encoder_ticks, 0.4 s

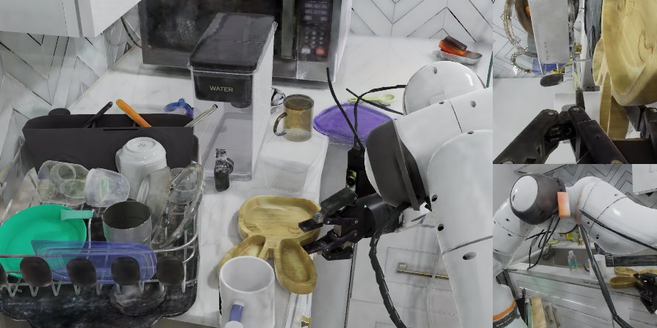R joints -25 50 -28 -93 76 56 121, 511 -185 33, 22 97 -1, -4 0 -100, 45. Camera -69 412 689, 66 -53 -53, -63 -78 0
1764,2620,1729,994,2910,2681,3424,45

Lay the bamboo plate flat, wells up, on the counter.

1762,2599,1740,966,2919,2705,3423,44
